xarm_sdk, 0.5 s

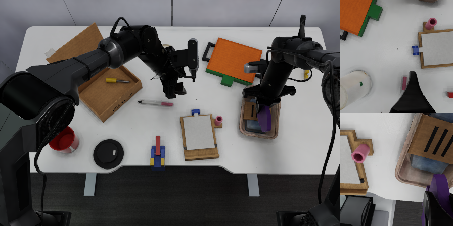R 335 -265 129, -25 2 -97, 8 -100 -4, 12. L 374 -24 206, 3 -44 -90, -100 -2 -2, 46. Camera 10 -2 857, 39 2 -92, 1 -100 -1
right.set_servo_cartesian([335.3, -265.0, 129.0, -177.5, 14.6, 5.5])
right.set_gripper_position(101)
left.set_servo_cartesian([374.0, -24.1, 206.1, -178.8, -25.8, -89.4])
left.set_gripper_position(393)

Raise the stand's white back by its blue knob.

right.set_servo_cartesian([333.2, -268.0, 127.7, -177.7, 15.2, 5.8])
right.set_gripper_position(0)
left.set_servo_cartesian([369.3, -39.5, 161.4, -170.1, -13.1, -113.0])
left.set_gripper_position(389)
